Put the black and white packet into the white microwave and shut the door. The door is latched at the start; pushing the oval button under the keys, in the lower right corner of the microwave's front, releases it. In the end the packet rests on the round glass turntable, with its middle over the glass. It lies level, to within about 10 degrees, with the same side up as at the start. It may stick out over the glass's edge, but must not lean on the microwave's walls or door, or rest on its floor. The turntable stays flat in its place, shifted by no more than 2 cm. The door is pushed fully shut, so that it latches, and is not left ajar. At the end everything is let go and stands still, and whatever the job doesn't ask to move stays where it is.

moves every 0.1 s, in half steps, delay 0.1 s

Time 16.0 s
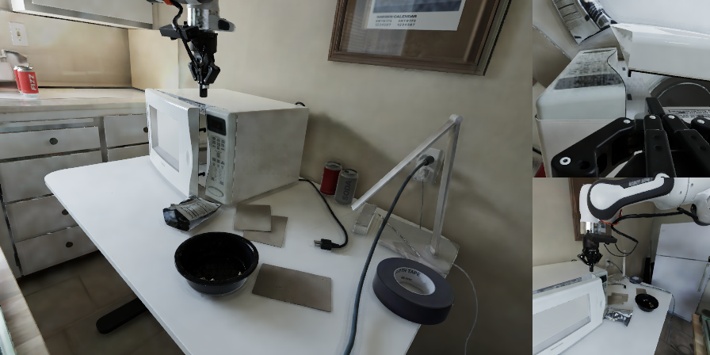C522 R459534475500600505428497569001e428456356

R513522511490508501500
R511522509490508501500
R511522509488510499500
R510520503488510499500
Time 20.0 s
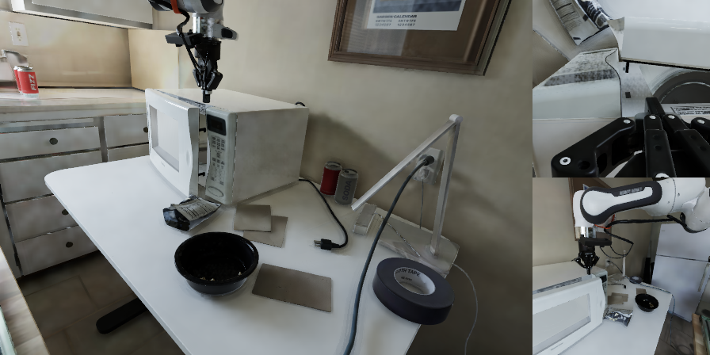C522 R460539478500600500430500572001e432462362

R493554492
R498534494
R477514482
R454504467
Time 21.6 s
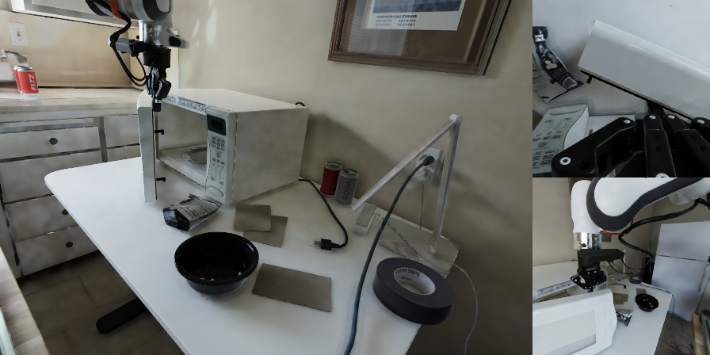C522 R424546467495600501429496571001e416449350

R423502483510504501500
R413502488510504503500
R431502489508504501500
R427502493508504501500
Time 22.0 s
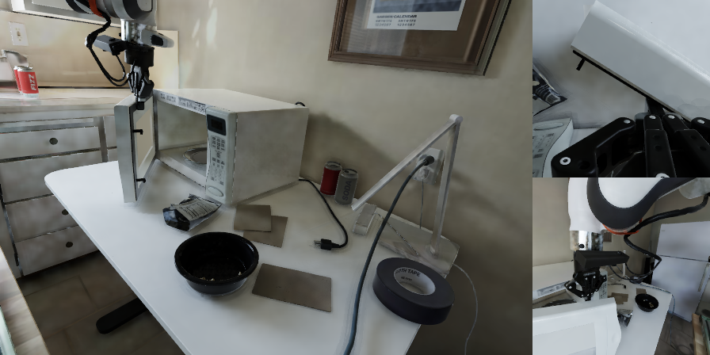C522 R412546466493600504430492571001e410447348

R424502501510504503500
R412502508510504505500
R428504505508504503500
R427504511508504503500
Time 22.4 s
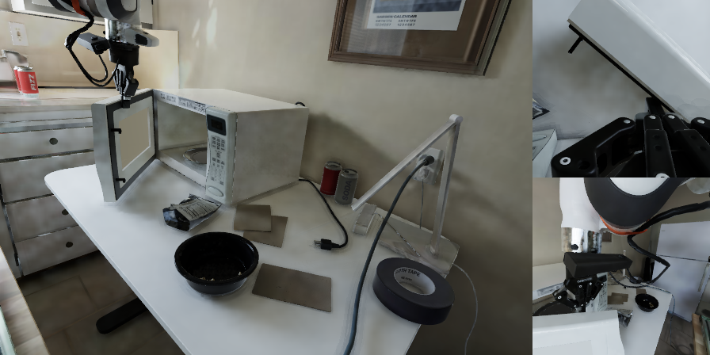C522 R401546467491599507430489570001e407446347

R423504519510504505500
R414504528511502507500
R429506523509502507500
R428506533509502507500
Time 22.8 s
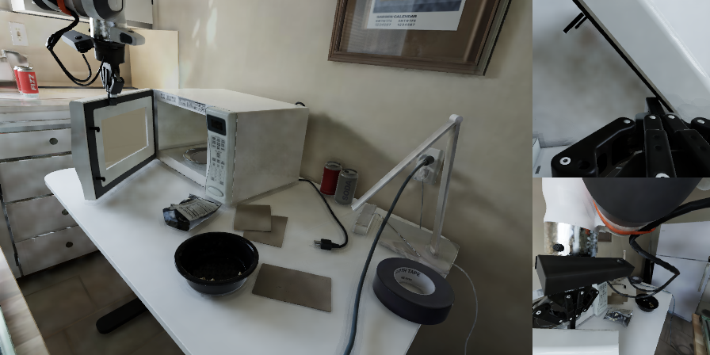C522 R390546470490599510430486570001e406447348

R429506545511502507500
R424504553511502509500
R435502549509502509500
R441502548507502510500
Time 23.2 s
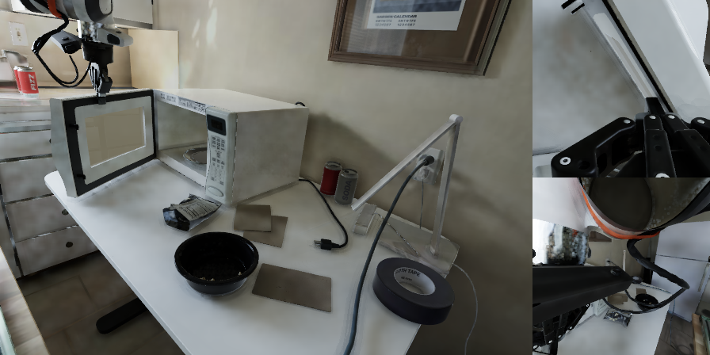C522 R380546474488598513431482570001e407448352

R453502547507502508500
R461502547507502508500e510520535
R465502543507502508500e506518532
R471500538506500506500
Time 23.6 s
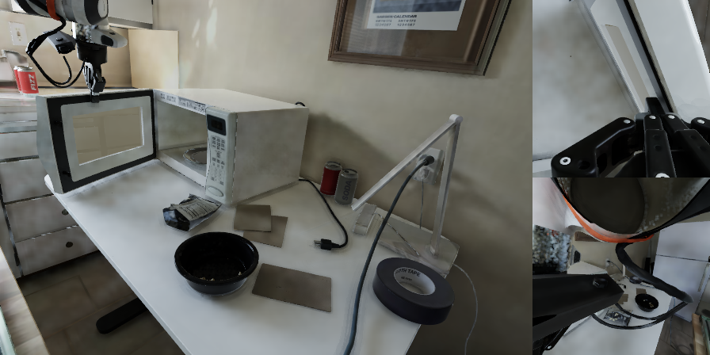C522 R373547479485598515432479570001e410450356

R474498532506502506500
R478498530506502504500
R482500527506502504500
R482500525506502504500
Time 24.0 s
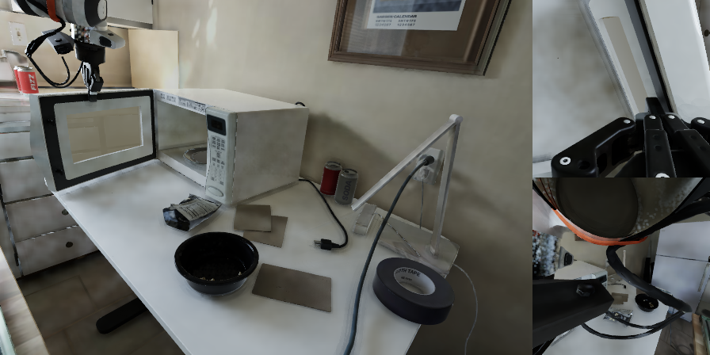C522 R370546482483597516432476569001e410452359

R482500525506502504500
R485500521
R489500519
R493500515
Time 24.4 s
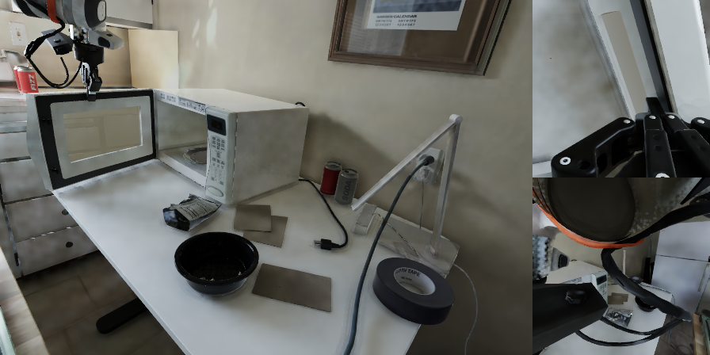C522 R368547484482597517432475569001e410453361

R497498514
R497498512
R497498512
R497500510
R497500510
R497500510
R497500510
R497500510
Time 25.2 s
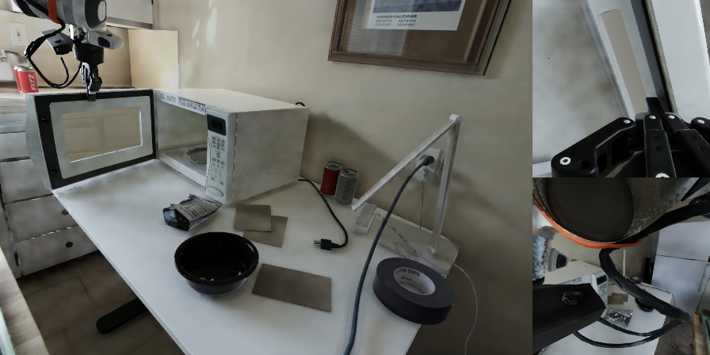C522 R368547484482597518432475569001e410453361

R497500508
R496500506
hold
hold
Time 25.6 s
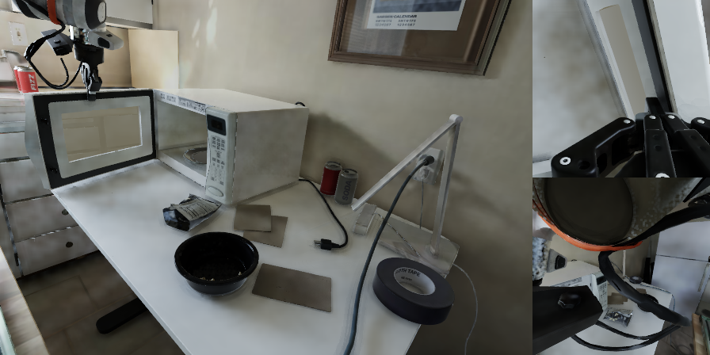C522 R367547486481596519433473569001e410453361

hold
R527512486493496492514
R552524472489494485509
R560528466487492481506
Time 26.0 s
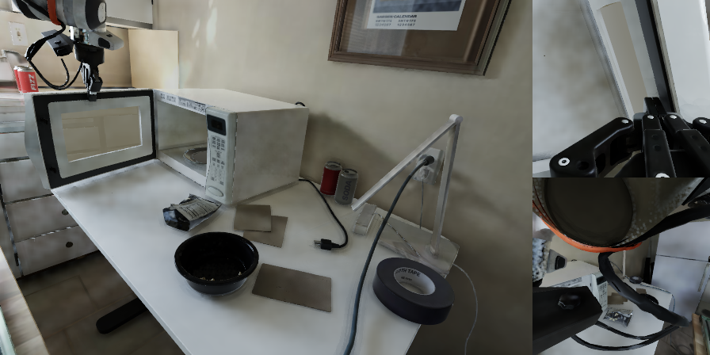C522 R368547486483597519432475569008e411454362

R569534455484490479509
R573536449482488475511
R580540440480486473509
R559528450483488479500
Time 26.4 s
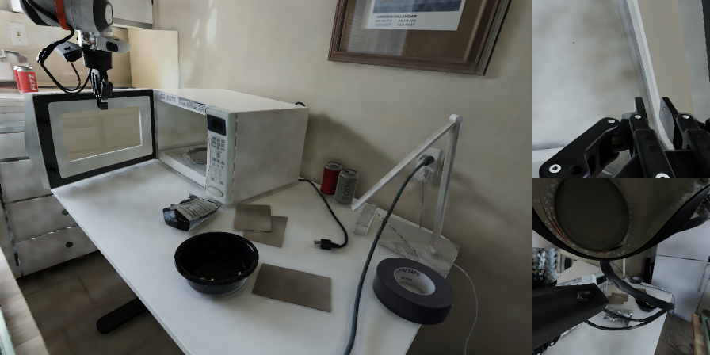C522 R378552482492599513429486569021e411454362

R560528448483486479511
R566530443482486477511
R578534438480484473509
R560526446485486481500
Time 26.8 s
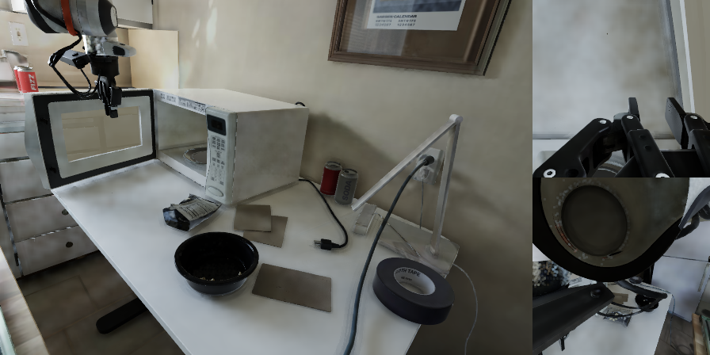C522 R387557477502600506425498567032e412454362

R562526446483486479511
R568528441480486477511
R580532434478486473509
R560524446483488479500
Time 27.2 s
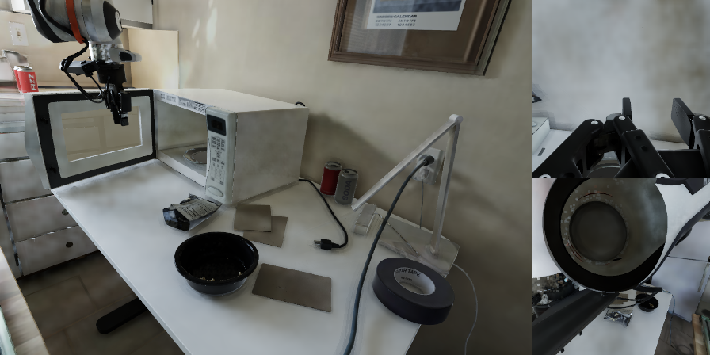C522 R397562472512599500423510563043e412454362

R560528446483486479509
R564532443480486477509
R572538439476484474506
R576546439474484472504
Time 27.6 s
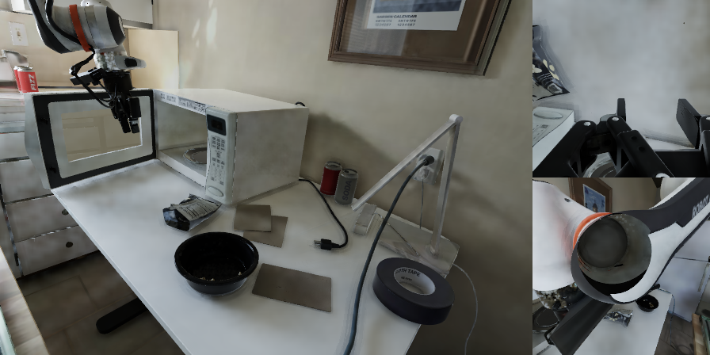C522 R407566467524597494423522559052e412455363

R576550441474484470500
R570548445476484474500
R568552447476486472500
R568552447474486470500
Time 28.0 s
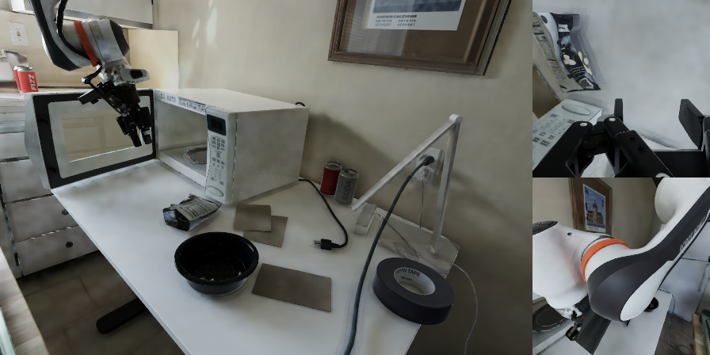C522 R418574461538592487423539551057e413457365

R559548452476488472500
R557552454476490472500
R559554454476490470500
R553548458478490471500
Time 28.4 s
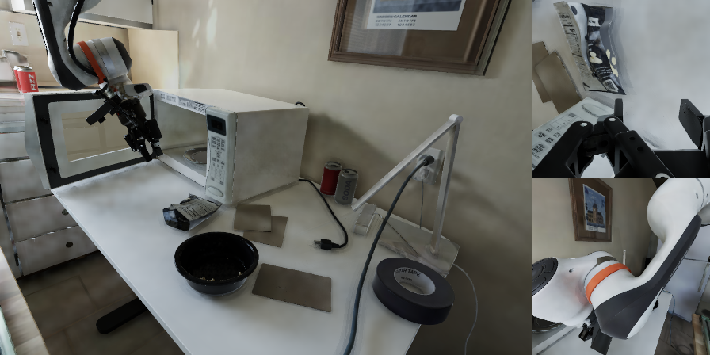C522 R428582457552583482427555541057e415461370

R555550458478490471500
R553548460478490471500
R551544462478492473500
R534530472483494481500
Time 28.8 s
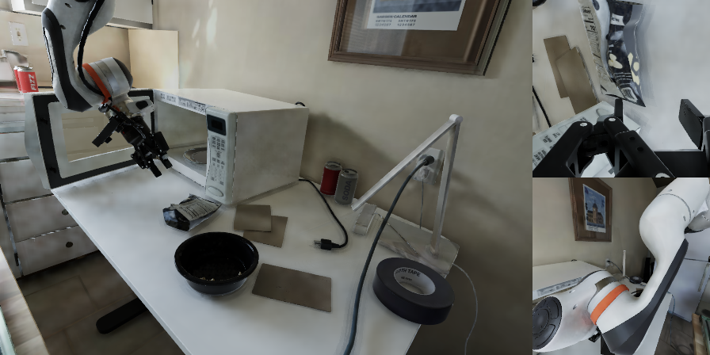C522 R436590452565573478434568532057e415466376

R528524476485496483500e490522523
R527516480487496485500e489518521
R527512480487496485500
R523512480487498487500
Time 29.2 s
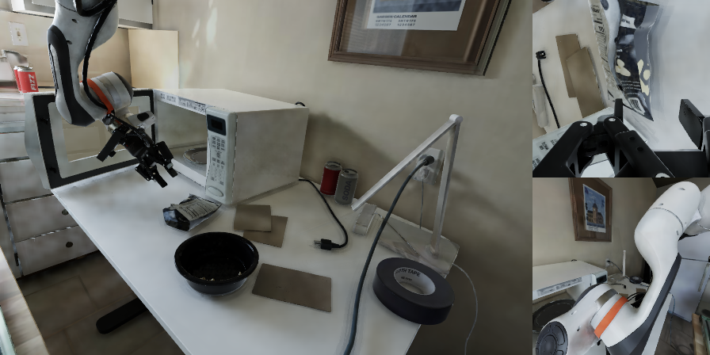C522 R441595450571566477439575526057e415469379

R521510483489498489500
R519510485489500489500
R517508485489500491500
R515508485489500491500
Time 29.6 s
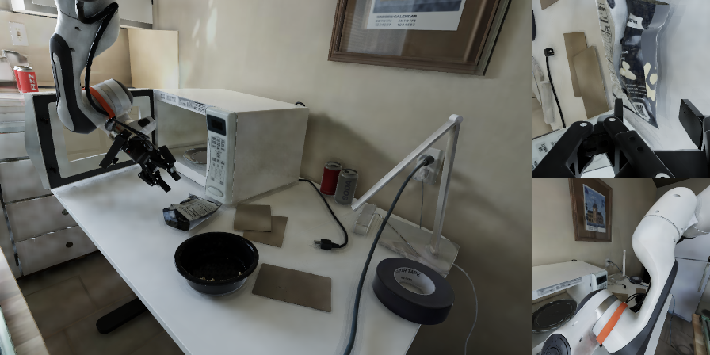C522 R444598448575562476442578522057e414472381

R515508485491500491500
R511504485491500493500
R507500485494500494500
R503496488494502496500
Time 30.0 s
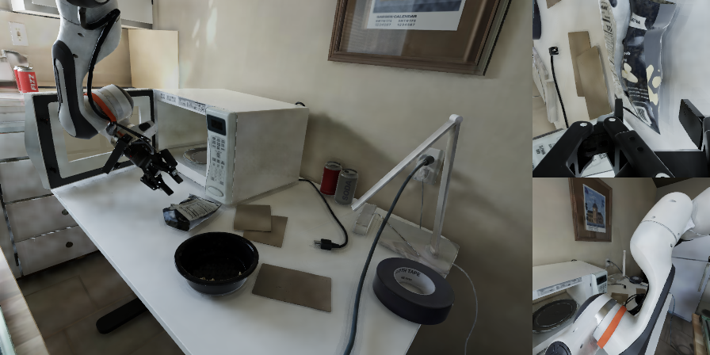C522 R446600448577559476444581520057e414473383

R503494488494502496500
R501494488494502496500
R501494488494502496500
R501496488494502498500
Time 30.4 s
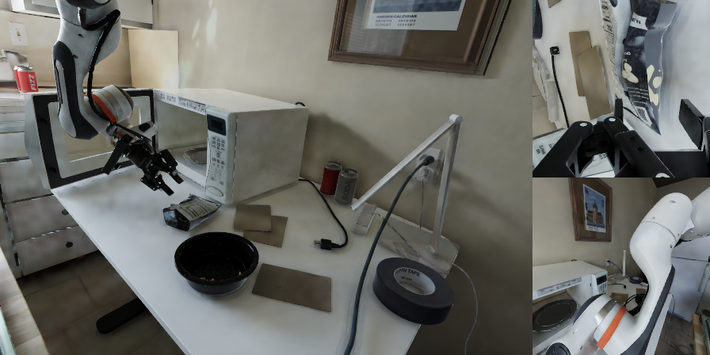C522 R446600448577559476445581520057e414474383

R501496488
R503496488
R503496488494502498500
R503496488494502498500
R501496488
R501498490
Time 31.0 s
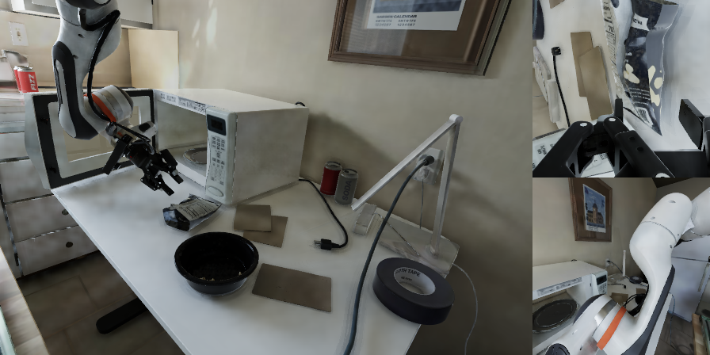C522 R446599448577558475445581520057e414474383

R499498490
R499498490
R499496490
R499496490
R499498492
R497498492
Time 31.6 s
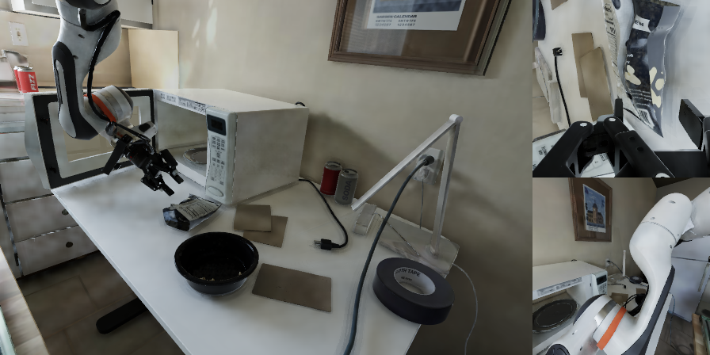C522 R446599447578558475446582519057e414474383

R498498494
R498498494
R498498494
R498498494
R498498494
R498498494
R498498496
R496498496
R496500498
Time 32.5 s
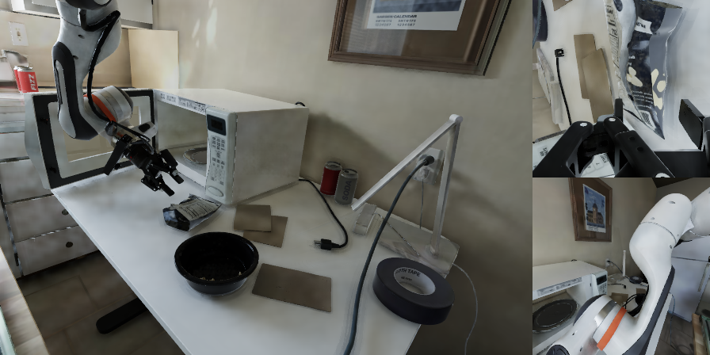C522 R447599447578557474446582519057e414474384

R510512493
R523526488
R535534484
R543540485
R543540487
R540538493
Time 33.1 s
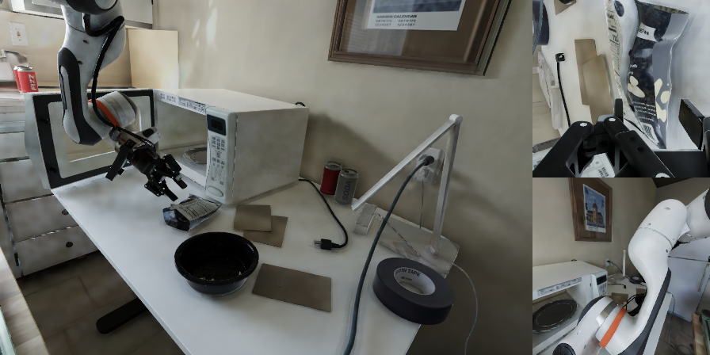C522 R451603444578555472447583517057e415476384

R528530498504500504500
R522526500506500504500
R516524503506498504500
R516524503506498506500
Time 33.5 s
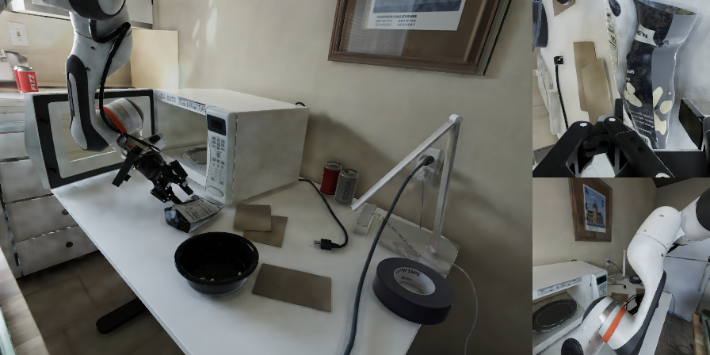C522 R455606442578555471448584517057e417478385

R514522501506498506500
R512524501506498506500
R508524503506498504500
R504522504506498504500
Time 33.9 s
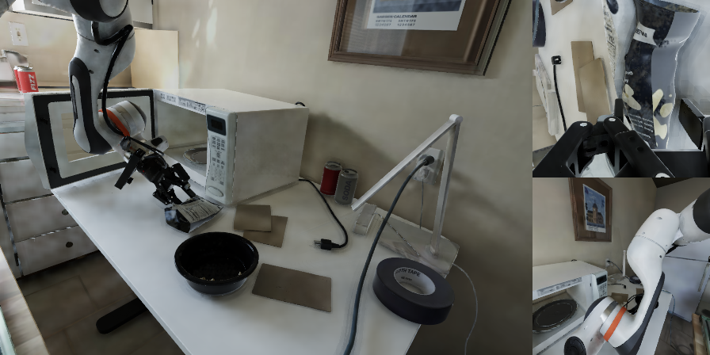C522 R457607442578555471447583517057e418478385

R502518504506498504500
R502512506506498504484
R503506508506498504484
R502506506506500504460
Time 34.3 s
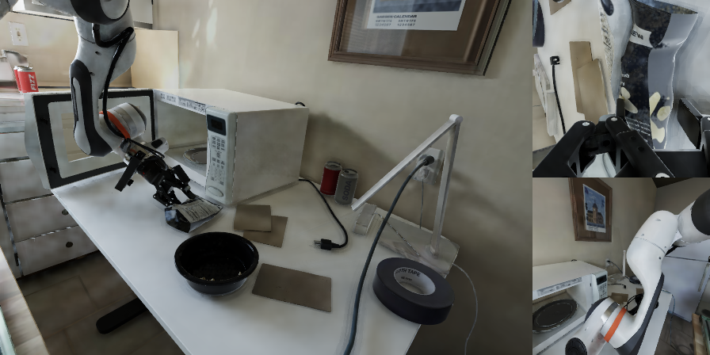C522 R457608442578555471448583517049e419479386

R502506506506500506460
R500508504506498506460
R500508504506498506460
R500508502506498506490
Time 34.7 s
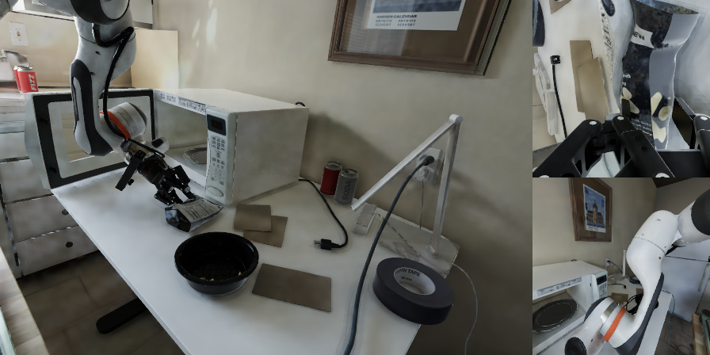C522 R457608442578555471448583517045e419479386

R500508502506498504490
R500508502506498504490
R502508502506500504490
R502508502506500504490
R502508502506498504490
R500508502506498504490
R502508502506498504490
R502508502506498504490
R502508502506498504490
R502508502506498504490
R500508502504500506490
R500508500504500506490
R498508498
R498508498
